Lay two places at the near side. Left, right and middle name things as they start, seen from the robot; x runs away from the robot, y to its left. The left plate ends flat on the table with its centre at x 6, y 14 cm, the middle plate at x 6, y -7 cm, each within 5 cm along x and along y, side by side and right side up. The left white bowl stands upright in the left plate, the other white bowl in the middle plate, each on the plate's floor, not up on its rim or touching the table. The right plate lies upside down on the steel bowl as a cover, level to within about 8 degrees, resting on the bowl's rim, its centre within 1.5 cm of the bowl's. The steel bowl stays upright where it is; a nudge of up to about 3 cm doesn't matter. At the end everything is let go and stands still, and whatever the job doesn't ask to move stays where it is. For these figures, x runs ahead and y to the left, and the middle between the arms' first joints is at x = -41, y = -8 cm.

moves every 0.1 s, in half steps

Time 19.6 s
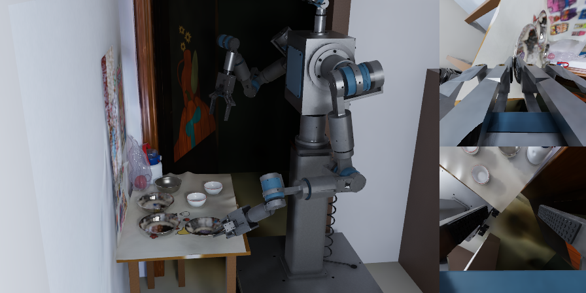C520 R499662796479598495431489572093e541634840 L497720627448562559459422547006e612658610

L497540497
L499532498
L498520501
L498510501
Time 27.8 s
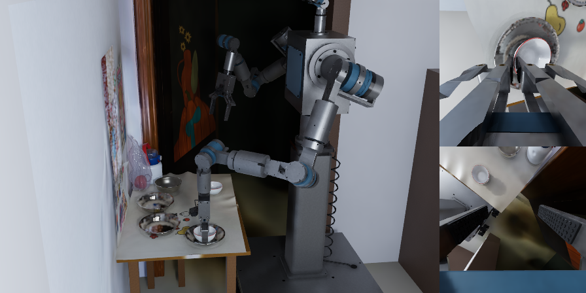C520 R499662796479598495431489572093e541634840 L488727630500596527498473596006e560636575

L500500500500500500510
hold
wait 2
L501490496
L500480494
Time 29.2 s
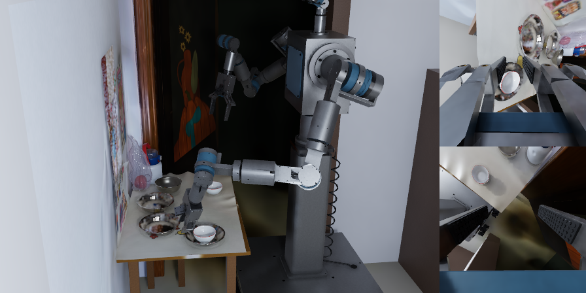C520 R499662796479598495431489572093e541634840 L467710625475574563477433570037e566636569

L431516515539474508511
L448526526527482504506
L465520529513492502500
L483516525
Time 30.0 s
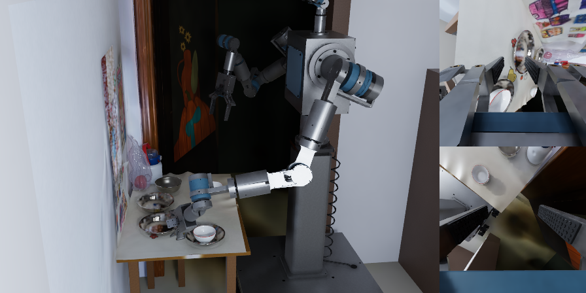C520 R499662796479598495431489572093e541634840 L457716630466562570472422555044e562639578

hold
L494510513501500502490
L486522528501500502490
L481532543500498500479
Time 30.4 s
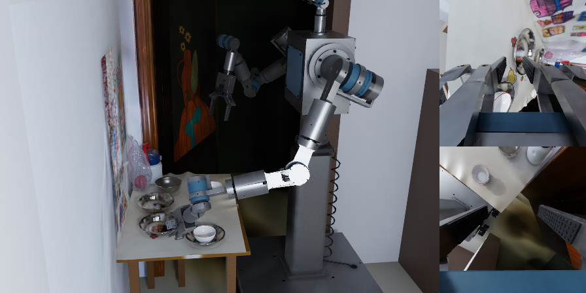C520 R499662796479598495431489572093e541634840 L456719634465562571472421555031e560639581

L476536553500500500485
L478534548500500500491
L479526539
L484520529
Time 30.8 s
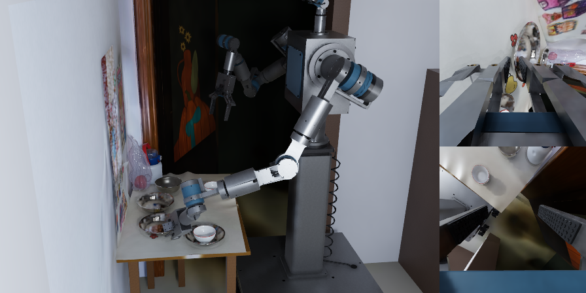C520 R499662796479598495431489572093e541634840 L452726642465562570472422555019e553637587

L488514521
L493506511500500500482
L497500503500500500482
L500500500500500500492
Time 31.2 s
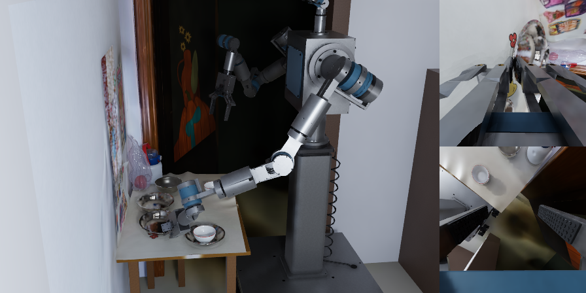C520 R499662796479598495431489572093e541634840 L451728645465562570472422555007e550635590

L500500500500500500494
L500500500500500500494
L500500500500500500494
L500488500
L500476500
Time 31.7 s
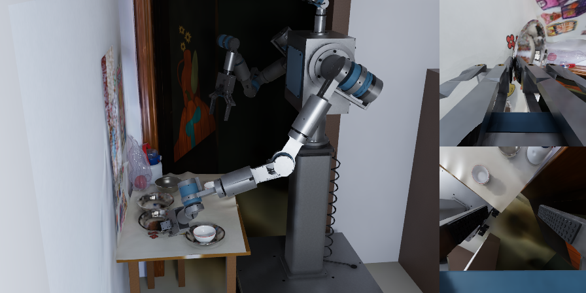C520 R499662796479598495431489572093e541634840 L449725645465562570472421555007e551636589

L502458499
L504444499
L504454499
L502470499
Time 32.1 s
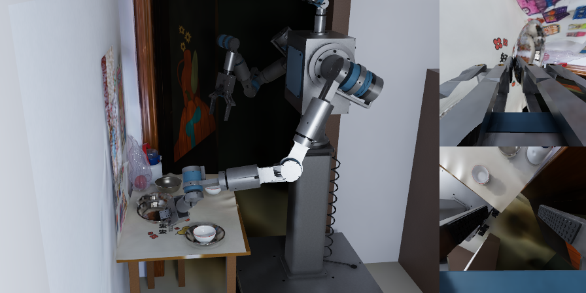C520 R499662796479598495431489572093e541634840 L449715645464562570473421555007e556639585

L502486499
hold
hold
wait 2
L512500511
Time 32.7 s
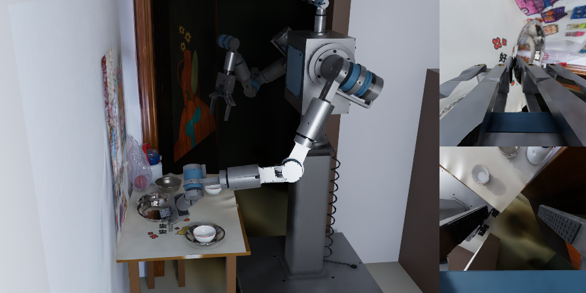C520 R499662796479598495431489572093e541634840 L449714645465562570473421555007e557639585

L527500523500496500494
L555502543500492500494
L578504560500492500494
L592506572500492500494
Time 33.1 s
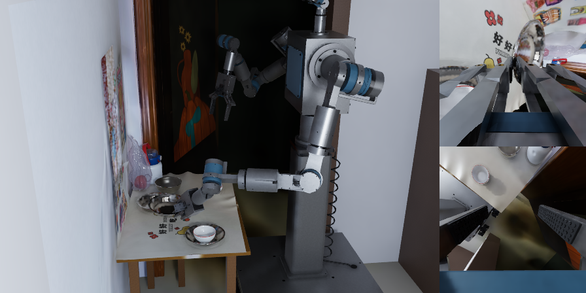C520 R499662796479598495431489572093e541634840 L462713656461562568469421553007e574649586

L593504574498490501494
L595504575498490501494
L596502577500490500494
L582512567500490500494e602526569
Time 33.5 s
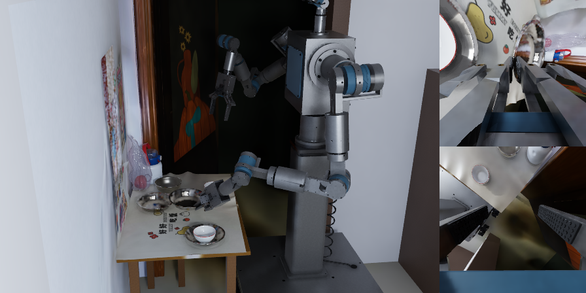C520 R499662796479598495431489572093e541634840 L481714671456562565465422551007e596657595

L570520556500492500494e587518569
L544538536
L521552518
L506546504
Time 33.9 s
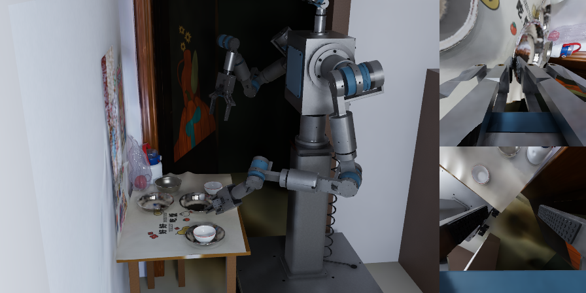C520 R499662796479598495431489572093e541634840 L490723678454562563463422550007e606659603

L501538502
L500524500
L500514500
L498506501500498500514
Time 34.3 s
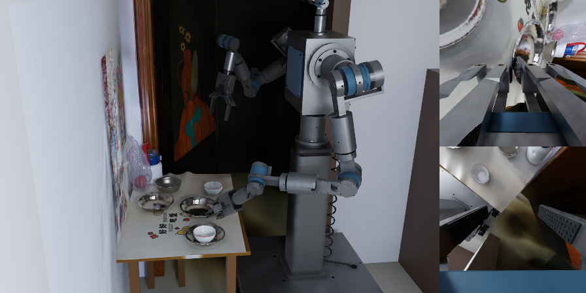C520 R499662796479598495431489572093e541634840 L490728678454562564463422550008e606659603

L500502500500498500513
L500498500500500500511
hold
hold
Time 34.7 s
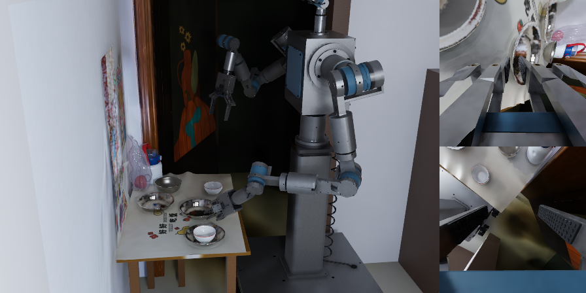C520 R499662796479598495431489572093e541635840 L489727678454562563463422550018e607659603

hold
R502512487503488501495 L504496494
R505522471504476501495 L509490489
R510544444507454502481 L517478475
R513560421510436505484e509508501 L524468466
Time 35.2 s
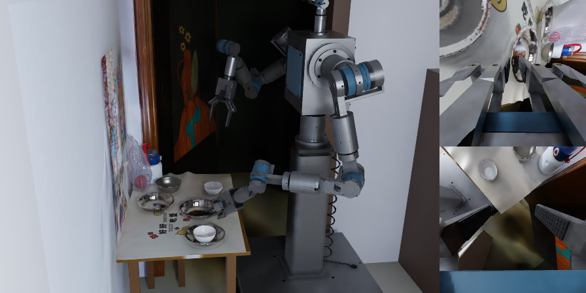C520 R500669787479598493415485551078e543636839 L491723674453562563463421550018e609659600

R517570414510430505475e506510498 L526456466
R516574412512426504486 L525444468
R516582412512430504477 L521438463496510499500
R514586413510432505486 L517436456493518498500
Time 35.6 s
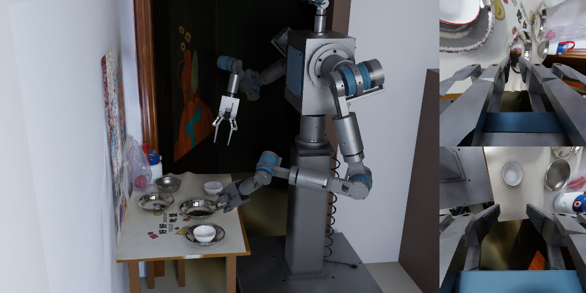C520 R504685768480597491402480497049e543639837 L497712667457564564465423553018e611656592

R515590414510432505478 L513444434488530496500
R516592416512434504487 L520456417485540493500
R508592432510448503485 L521470408485540494500
R501590447505462502493 L525482407485538494500
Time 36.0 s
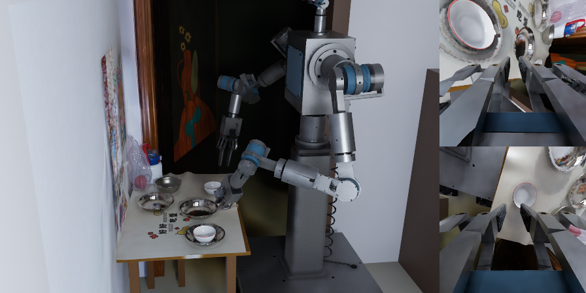C520 R506705752481598489414478455027e543642832 L501704650478572566478430568018e596649572

R498566471503480501495 L521490432490526495500
R498544488 L510492454493516498500e473482477
R497522499 L506496481497508499500e488496496
R500506500 L502498495
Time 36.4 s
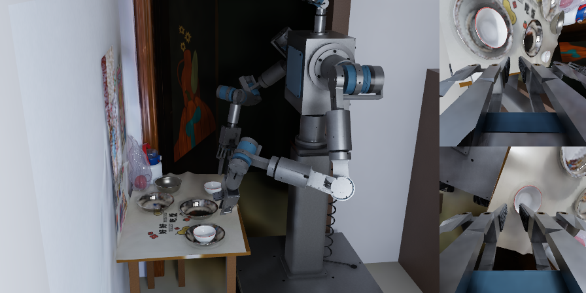C520 R505713750482598489416479450025e545643831 L504703642487575565484434573018e591644566

hold
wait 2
R499512496
R497524491
R494536489
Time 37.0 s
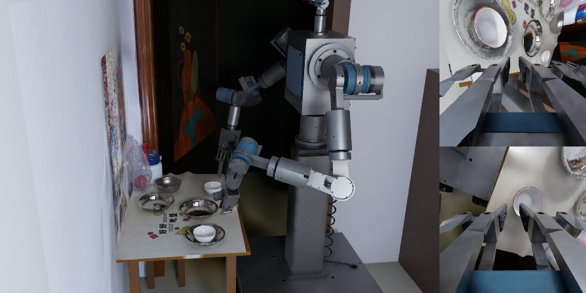C520 R504716749482598489416478450025e545644830 L504703642487575565484434573018e591644566

R492546488
R493544492
R496540495
R497530497
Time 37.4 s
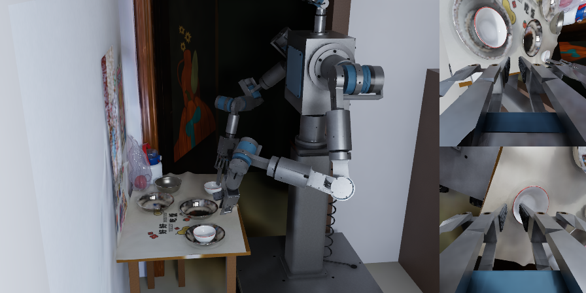C520 R503724747482598489416478450025e547645829 L504703642487575565484434573018e591644566

R497520497e517512488
R497508499500500500475e513510489
R502502499500502500475
R500500500500500500486
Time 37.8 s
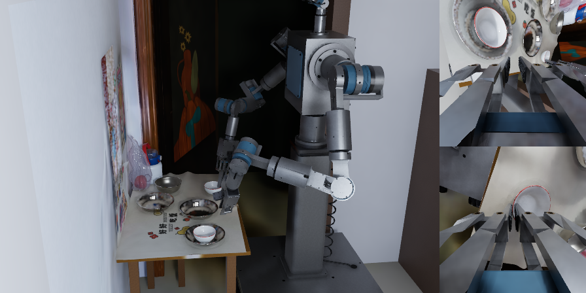C520 R502726747481598489416478450005e549647828 L504703642487575565484434573018e591644566

R500500500500500500495
R500500500500500500495
R500500500500500500495
R500486500
R500472500
R500452500
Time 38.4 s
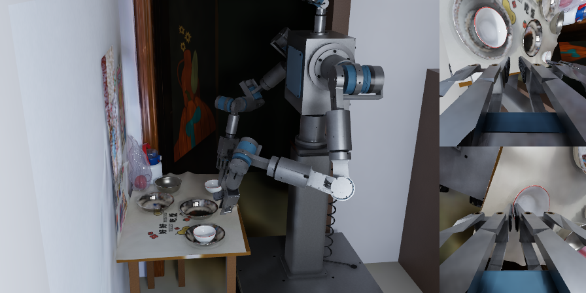C520 R503723747482598489416479450004e548646828 L504703642487575565484434573018e591644566

R499434498
R497444499
R497462499
R500482500
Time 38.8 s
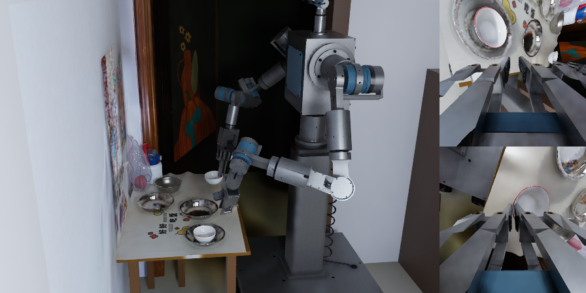C520 R503713747482598489416479450004e544645827 L504703642487575565484434573018e591644566

R500494500
hold
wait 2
R494500483
R490500465
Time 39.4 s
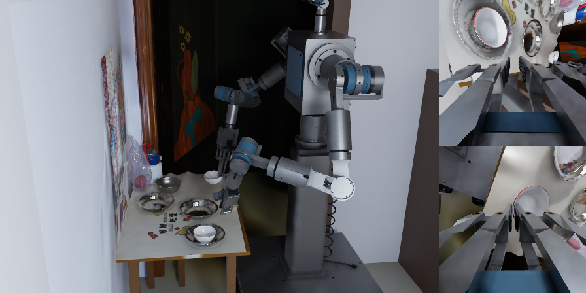C520 R502713745482598489416479450004e543645824 L504703642487575565484434573018e591644566

R479498427
R470500400
R467496385
R467496380
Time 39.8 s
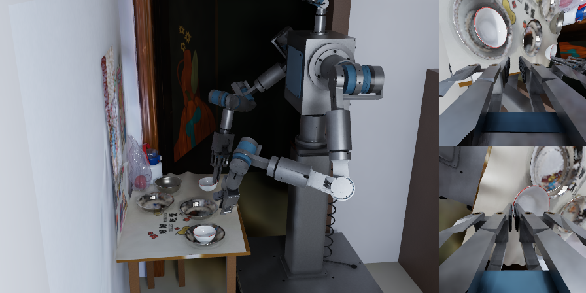C520 R496713725482598489416479450004e536644805 L504703642487575565484434573018e591644566

R467498378
R467498378
R471506391
R475514407
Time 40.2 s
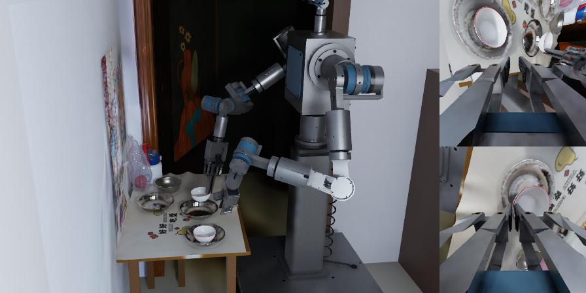C520 R489714701482598489416479450004e531640784 L504703642487575565484434573018e591644566

R485534444e519498438
R493548473e528512465
R501550491
R501540497
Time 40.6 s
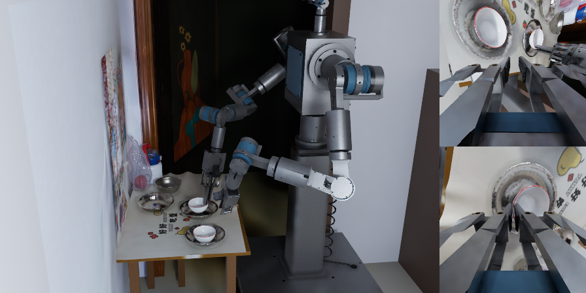C520 R488723696482598489416479450004e535640777 L504703642487575565484434573018e591644566

R499526498
R500516500
R500506500500500500514
R498502501500500500512
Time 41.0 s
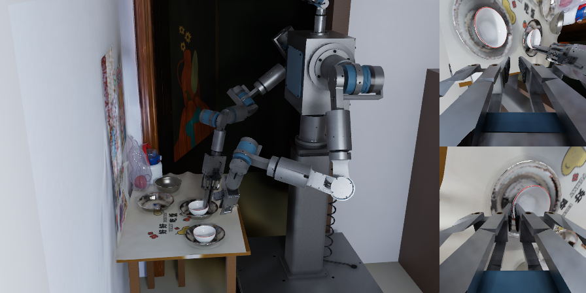C520 R488726696482598489416479450009e536641776 L504703642487575565484434573018e591644566

R500502500500500500510
Re509504495
hold
hold
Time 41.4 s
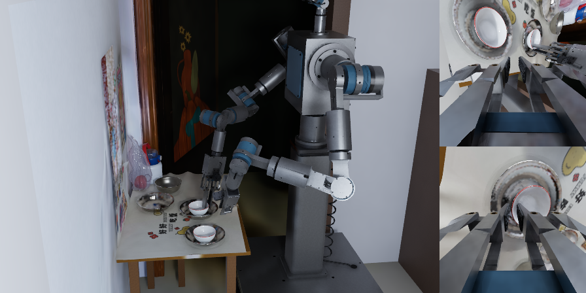C520 R488726696482598489416478450014e536641776 L504703642487575565484434573018e591644566

hold
hold
R501488502
R503476503
R505456509499500503500
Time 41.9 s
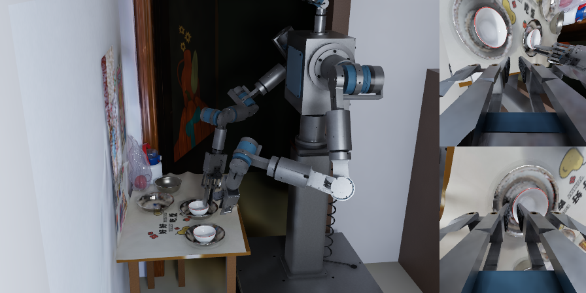C520 R489722696482598488416478450014e537642778 L504703642487575565484434573018e591644566

R505440515498502507500
R486446534489506525508
R471456550480510541508
R461476571476512553515
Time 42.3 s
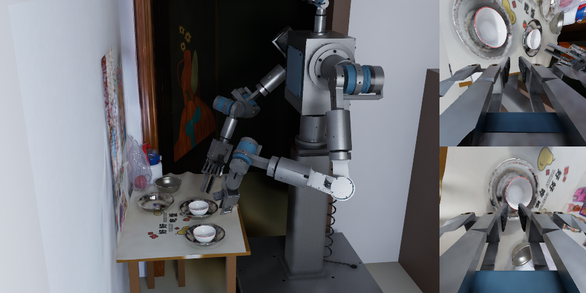C520 R484711703459589479421454459022e542648793 L504703642487575565484434573018e591644566

R454488575472514560511
R453506578472514560516e632546632
R452514576474512560511e648534604
R453526554482510546511
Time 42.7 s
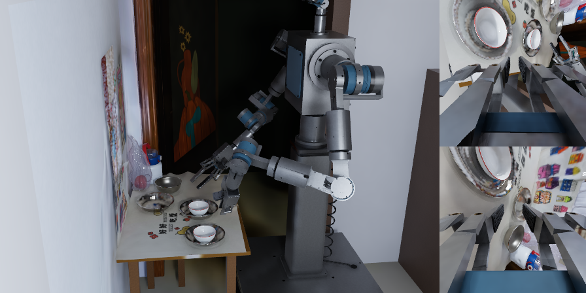C520 R473712718424558471446419480039e565656817 L504703642487575565484434573018e591644566

R451532529490506531506
R458524508495502516500
R469516496e521508476
R485506493e520508478
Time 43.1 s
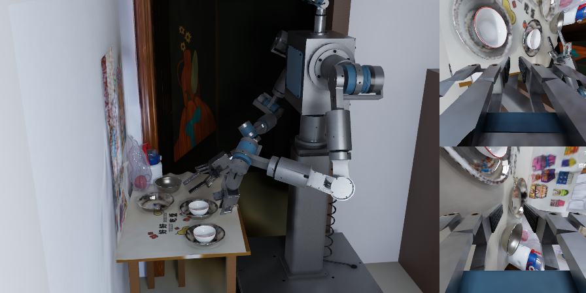C520 R465716719418548470455412483042e572658817 L504703642487575565484434573018e591644566

hold
hold
hold
hold
R486508496500500500489
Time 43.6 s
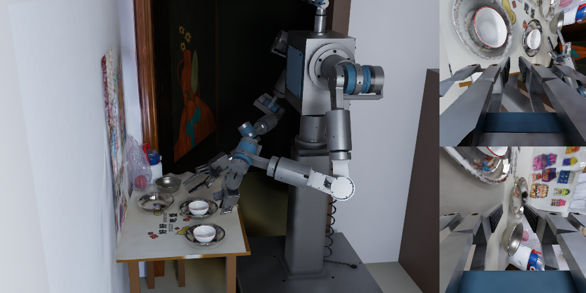C520 R465717719418549470454413484041e572658815 L504703642487575565484434573018e591644566

R471516491500500500489
R456522483500500500478
R450526479500500500486e481502456
R455524479500500500492e487502456
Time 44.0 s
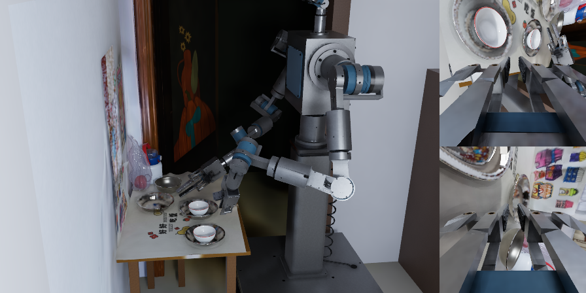C520 R457721716418548470454413483018e568658810 L504703642487575565484434573018e591644566

R461522484
R468514488
R478510491
R489504493500500500482
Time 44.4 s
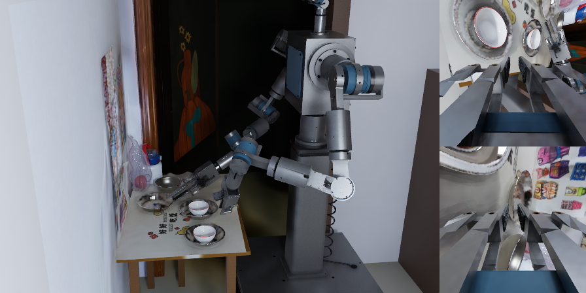C520 R450726714418549470454413484013e565658804 L504703642487575565484434573018e591644566

R495500498500500500482
R500500500500500500491
R501500502500500500494
R500500500500500500494
R500500500501500502494
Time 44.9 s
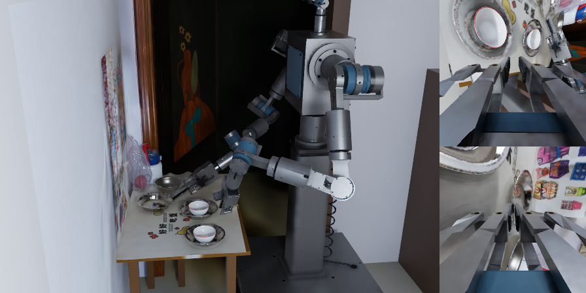C520 R450725714418548470454412484006e564658804 L504703642487575565484434573018e591644566

R498488501
R500476500
R500456500
R499442503
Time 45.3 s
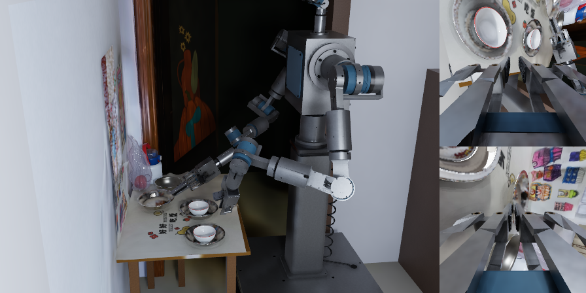C520 R450719713418548470455412483005e564657806 L504703642487575565484434573018e591644566

R498450501
R499466503
R499484503
R498496501
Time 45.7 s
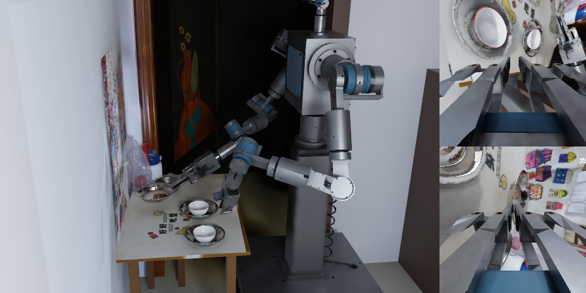C520 R450712713418548470455412483005e563657808 L504703642487575565484434573018e591644566

hold
hold
R501490504511494507495
R503480508520490514495
R505464515539480529495
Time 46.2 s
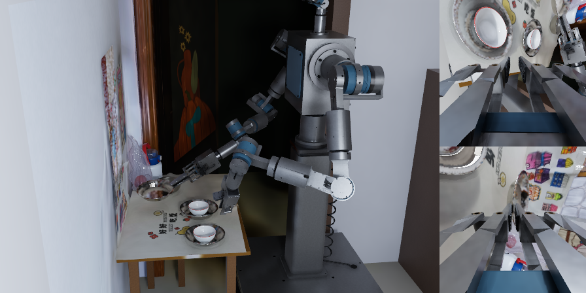C520 R451709714416545470464412470005e563657810 L504703642487575565484434573018e591644566

R505450521557472542495
R507444525564470546495e515498537
R509444526567468547495e522498541
R514460533568472544495
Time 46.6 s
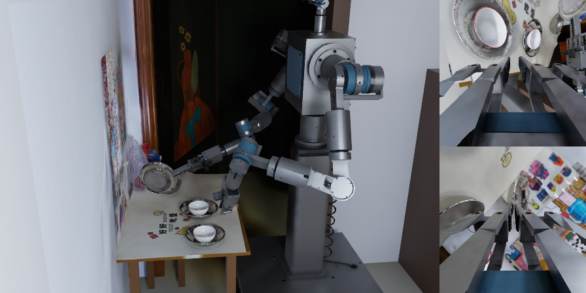C520 R452698720410530468503432426005e565656818 L504703642487575565484434573018e591644566

R517474538572478545495
R521482542572480545495e530498532
R521484543574482544495e539498533
R526490544574482544495
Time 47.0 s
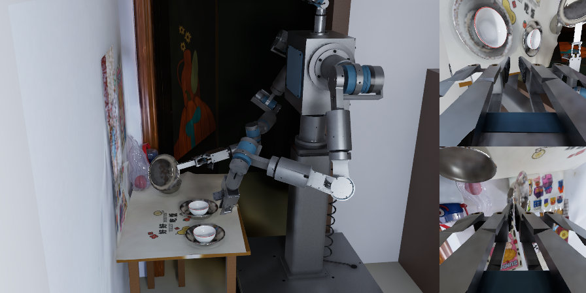C520 R456694728407517467531488406005e570655826 L504703642487575565484434573018e591644566

R523488543574482544495
R521490543574482544495e529490541
R521490543574484544495e536490538
R518498547575488546495
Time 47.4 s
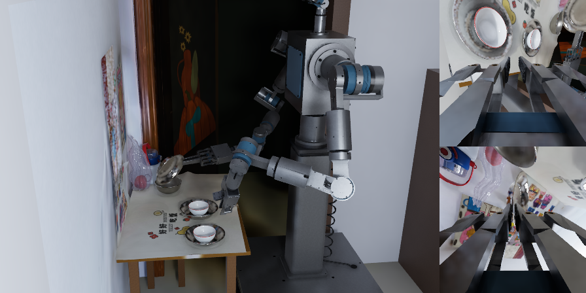C520 R461692738408505462535551421005e574652834 L504703642487575565484434573018e591644566

R512500549575490546495
R510502547576494548495
R508504548574494549495e527498510
R506514542569496546495e529504498
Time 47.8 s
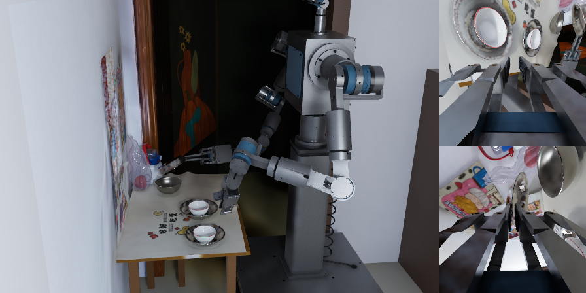C520 R462692747409496458515590459005e576651839 L504703642487575565484434573018e591644566

R506526542565500543495
R505522526546502531495
R505518513527502518495
R502508506513500508495e516508486
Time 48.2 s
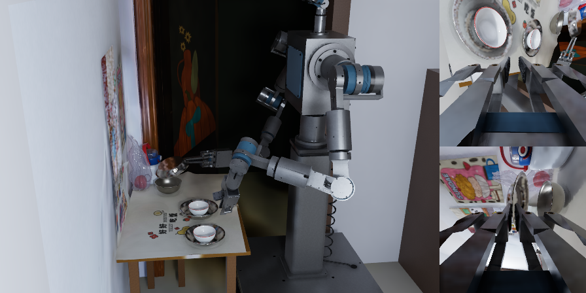C520 R463697754410491457492600494005e578652837 L504703642487575565484434573018e591644566

Re516506492
hold
hold
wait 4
R502514499
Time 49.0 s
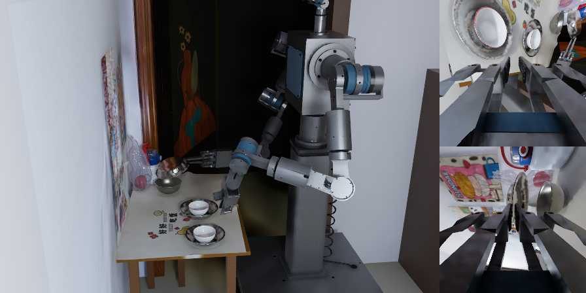C520 R463697755411491456491600496005e580652836 L504703642487575565484434573018e591644566

R502526499
R501538497500500500507
R501548497e508520449
R503540497502500495514e524514466
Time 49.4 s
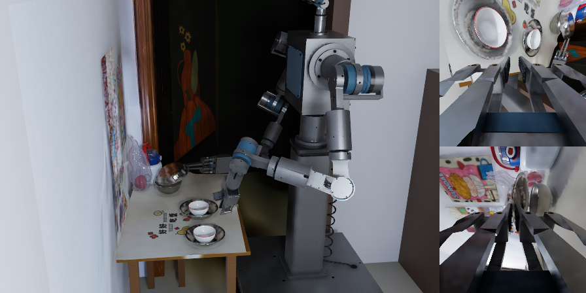C520 R463705755410491456492600495005e579655829 L504703642487575565484434573018e591644566

R508530499505500490509
R508534504507500485507
R508546506510500480500
R506550506509500478500e539498503
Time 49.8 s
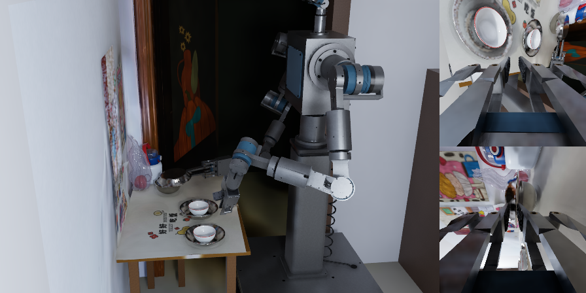C520 R464714754410505456505600502014e584655831 L504703642487575565484434573018e591644566

R503548503510500480500e538502493
R497540499508500487500
R490530495505500490500
R480516490502500495500
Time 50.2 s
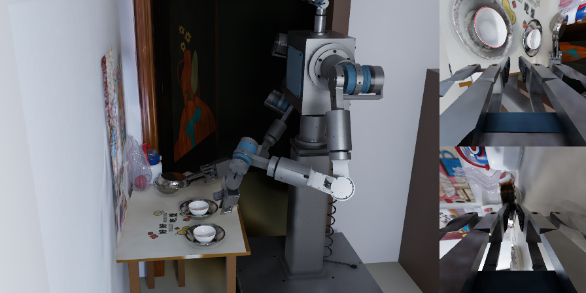C520 R463722754411516457514599507016e588655829 L504703642487575565484434573018e591644566

R473502488
R475498488
R480500490
R490500495e502504487
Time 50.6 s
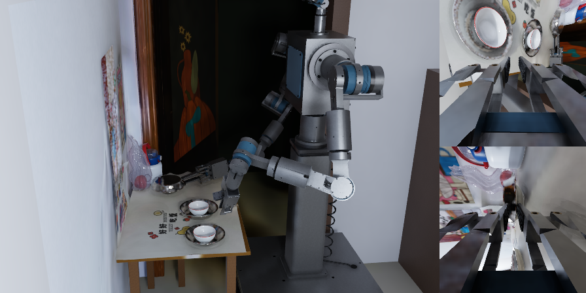C520 R458721752411516457514599507016e585656827 L504703642487575565484434573018e591644566

Re508502491
hold
hold
hold
R504500501
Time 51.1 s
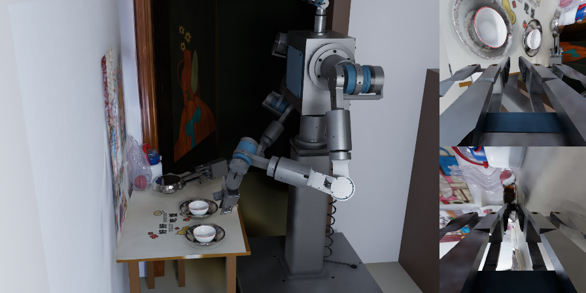C520 R458722752411516457514599507016e586656826 L504703642487575565484434573018e591644566

R508500504
R520498510500500500507
R530496515500500500507
R538482519502500499517
